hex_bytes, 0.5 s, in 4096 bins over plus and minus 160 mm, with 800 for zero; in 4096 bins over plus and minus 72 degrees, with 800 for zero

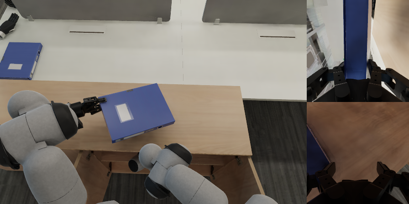R 23 1455 378, 41 79 46, 80 -7 -60, 85. L -241 933 482, 95 0 32, 0 100 0, 40. Camera 1504, 0 89 46, 100 0 0

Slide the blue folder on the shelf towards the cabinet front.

8CA6F28747EF79E848000800800800800800800FFC
